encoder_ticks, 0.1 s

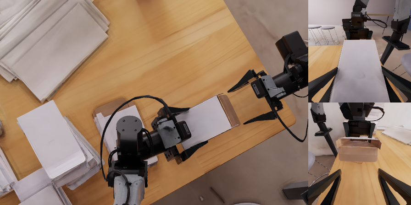R joints -7 111 51 -32 -72 -94, 301 -188 64, 11 94 -32, 99 -11 3, 85. L joints -32 124 61 33 63 26, 315 -59 80, -13 -97 -23, -99 13 2, 86. Camera 206 120 1264, 17 -11 -98, -52 -86 0
1963,3308,2624,1683,1234,982,85,1688,3454,2737,2422,2762,2346,86

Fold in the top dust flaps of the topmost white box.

2010,3285,2568,1829,1202,1129,79,1688,3454,2737,2422,2762,2346,83
